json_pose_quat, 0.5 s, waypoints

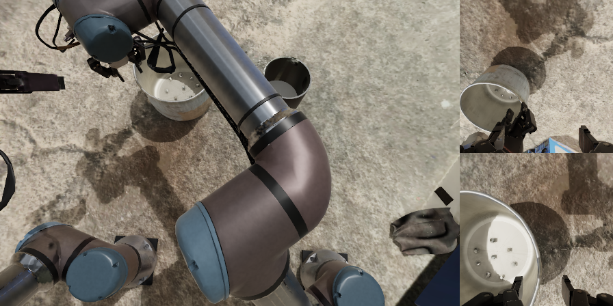R 521 301 246, 2 4 -100, -57 82 2, 49. L 369 364 436, 51 -2 -86, -2 100 -3, 87. Camera 149 -18 830, 26 4 -96, 7 -100 -2
{"right": {"position": [0.521, 0.301, 0.246], "rotation": [0.015, -0.300, 0.954, 0.015], "gripper": 0.049}, "left": {"position": [0.369, 0.364, 0.436], "rotation": [0.262, -0.014, 0.965, -0.012], "gripper": 0.087}}

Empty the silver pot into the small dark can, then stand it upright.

{"right": {"position": [0.521, 0.304, 0.153], "rotation": [0.008, -0.299, 0.954, 0.008], "gripper": 0.041}}
